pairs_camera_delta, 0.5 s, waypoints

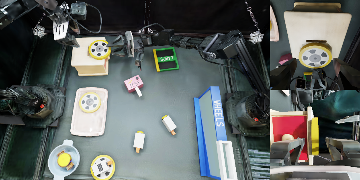R -115 -188 785, -96 25 -9, -1 -37 -93, 44. L -235 -210 702, 34 32 89, -7 -93 36, 61. Camera 784, -1 -36 -93

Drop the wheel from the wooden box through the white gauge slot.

R: position x=-3 y=-1 z=+0 rotation rx=+0.3 ry=+0.0 rz=+0.1 grip=-4 | L: position x=+0 y=+0 z=+0 rotation rx=-0.1 ry=+0.0 rz=+0.0 grip=-1
